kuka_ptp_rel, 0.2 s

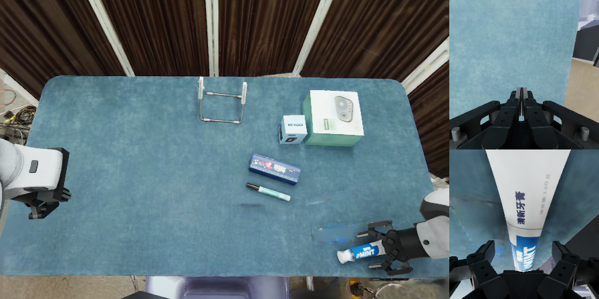R joints -24 27 -5 -128 26 119 -30, 380 -378 22, -27 56 -79, -90 -43 1, 76. L joints 16 -36 11 -155 7 120 50, 307 409 266, -1 -1 -100, -96 -29 1, 1. Camera 264 35 853, 37 8 -93, 23 -97 1

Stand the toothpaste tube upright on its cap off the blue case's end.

R: PTP_REL {A1 0.16, A2 0.08, A3 -0.14, A4 0.04, A5 0.11, A6 0.02, A7 -0.06}
R: GRIP(75.6)
L: GRIP(0.0)
